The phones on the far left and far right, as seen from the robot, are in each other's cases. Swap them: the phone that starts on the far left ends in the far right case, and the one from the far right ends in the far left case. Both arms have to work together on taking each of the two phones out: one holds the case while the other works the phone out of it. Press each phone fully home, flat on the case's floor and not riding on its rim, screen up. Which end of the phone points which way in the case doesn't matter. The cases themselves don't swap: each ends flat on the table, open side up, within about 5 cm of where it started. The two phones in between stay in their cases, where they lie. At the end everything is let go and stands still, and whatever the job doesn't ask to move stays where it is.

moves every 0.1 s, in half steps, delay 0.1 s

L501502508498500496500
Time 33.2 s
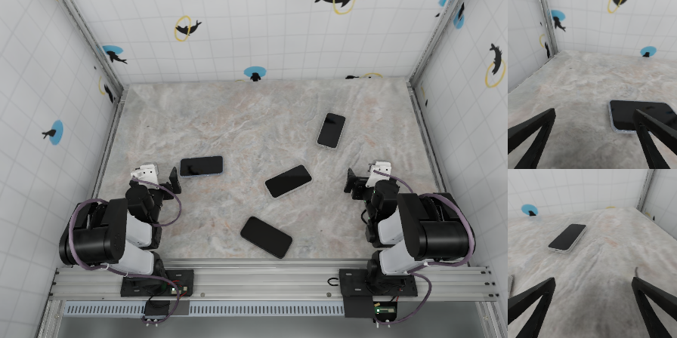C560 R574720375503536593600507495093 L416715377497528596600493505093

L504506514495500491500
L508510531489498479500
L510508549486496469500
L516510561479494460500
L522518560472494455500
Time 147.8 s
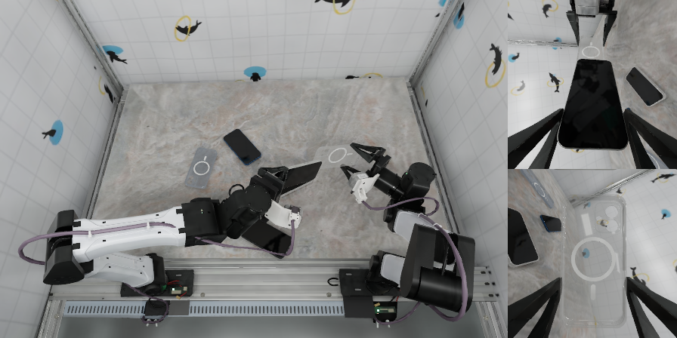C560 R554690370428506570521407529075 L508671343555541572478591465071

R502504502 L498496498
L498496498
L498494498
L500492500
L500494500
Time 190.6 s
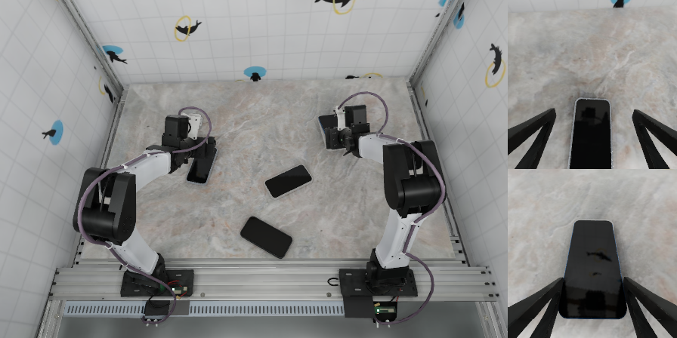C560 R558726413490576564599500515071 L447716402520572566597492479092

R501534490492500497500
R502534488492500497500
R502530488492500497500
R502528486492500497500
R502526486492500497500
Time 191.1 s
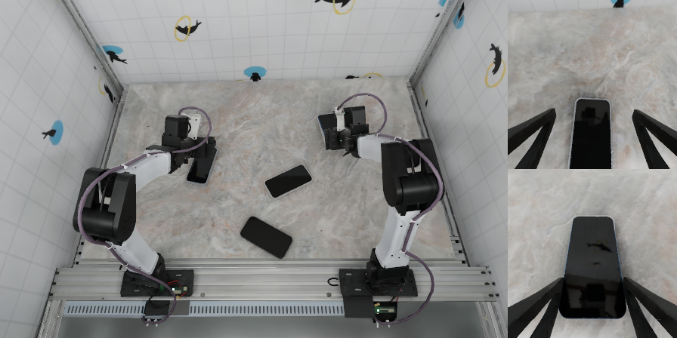C560 R558728413490576564599500515071 L447716402520572566597492479092

R502524486492500497500
R502524486492500497500
R502524486492500497500
R502524486492500497500
R502524486492500497500
R502522486492500497500
R502520486494500497500
R502514488494500497500
R501514488494500497500
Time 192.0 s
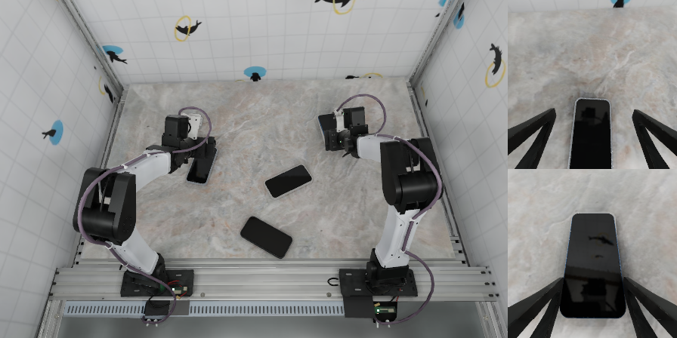C560 R558729413490577563599500515071 L447716402520572566597492479092

R501514488494500499500
R501512488
R501512488494500499500
R502512488
R502512488
R501512488
R502512488
R501512488
R501512488496500497514
R502512488496500497511
R502512488496500499506
R502512488
R501512488
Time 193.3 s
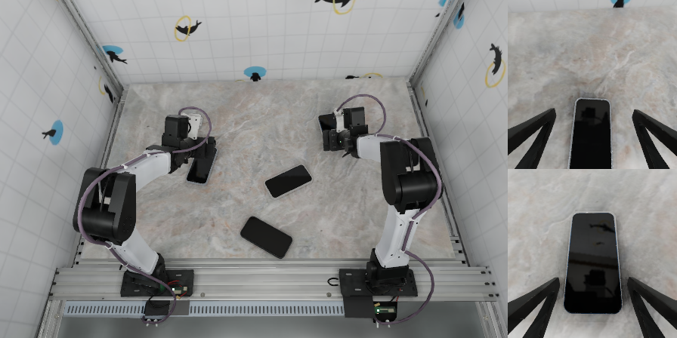C560 R558729413490577563599500515083 L447716402520572566597492479092

R502512488494500497500
R501506492496500499500
R501502496
R499488508502500498500
R498474518506500499500
R497468525508500499500
R497466525508500499500
R498474516506500499460
R499486508502500498460
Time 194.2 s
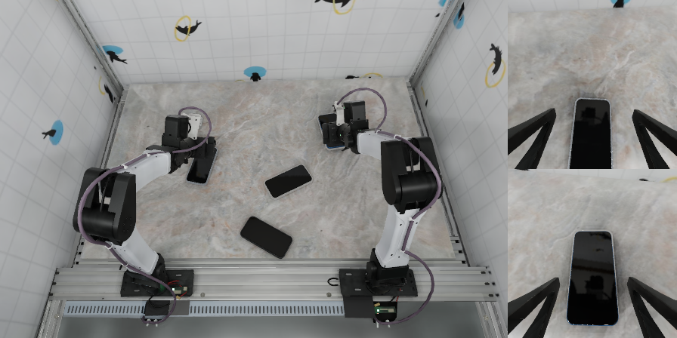C560 R557724418490573568599500515073 L447716402520572566597492479092

R500500500498500498479
R501508496
R501522492492500497500
R501534490490500497500
R502544488488500498500
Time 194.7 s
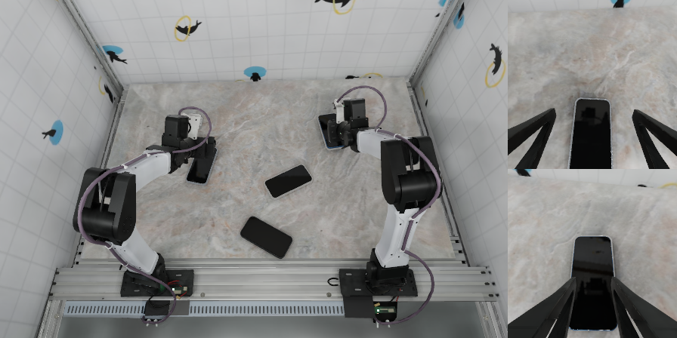C560 R557724419490572568599500515043 L447716402520572566597492479092

R502546486488500498500
R502544486488500498500
R502542486488500498500
R502536486490500497500
R502532486490500497500
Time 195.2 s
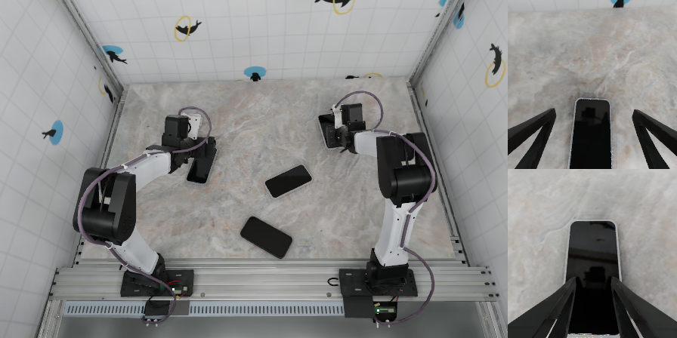C560 R557731418490576564599500515043 L447716402520572566597492479092

R502528484490500497500
R502528484490500497500
R502524484490500497500
R502522486490500497500
R501510496494500497500
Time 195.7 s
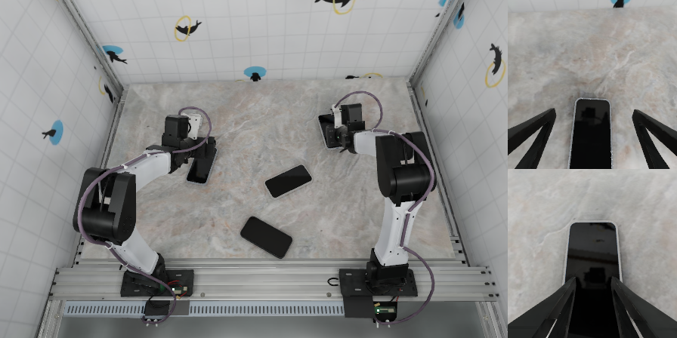C560 R557731419490576564599500515043 L447716402520572566597492479092

R499496506498500498500
R499472520500500498500
R496448533502500498500
R496434535498500498540
R497436525492500497540
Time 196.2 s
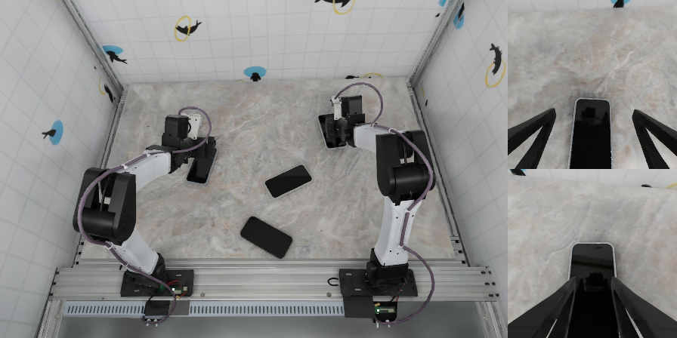C560 R556724426489571569599500515052 L447716402520572566597492479092

R500460504485500496532
R503482490481500496511
R503512475479500497506
R504522471481500496500
R504526471483500496500
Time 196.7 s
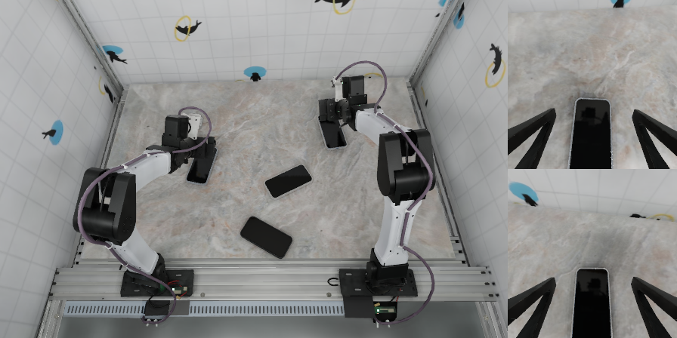C560 R555712433489570571599500515093 L447716402520572566597492479092

R505524475485500496500
R503520477485500496500
R503520477488500498500
R503518479488500498500
R504516481490500497500
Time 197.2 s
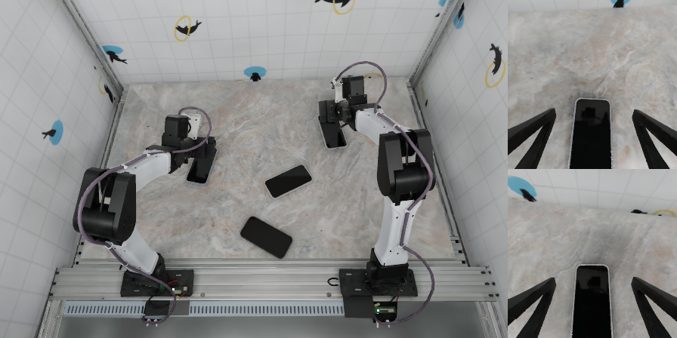C560 R555713432489571569599500515093 L447716402520572566597492479092

R504516481490500497500
R504516481490500497500
R504516481490500497500
R504516481490500497500
R502516482490500497500
R502512486492500497500
R501506492
